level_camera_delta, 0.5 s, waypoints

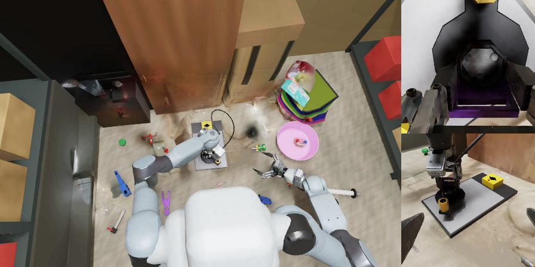R 280 1260 297, -79 35 50, 53 -1 85, 101. L 28 1422 373, 0 100 0, -64 0 -76, 46. Camera 1493, -1 94 34, 100 1 0

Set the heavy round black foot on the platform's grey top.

R500500500 L506512501500501500486
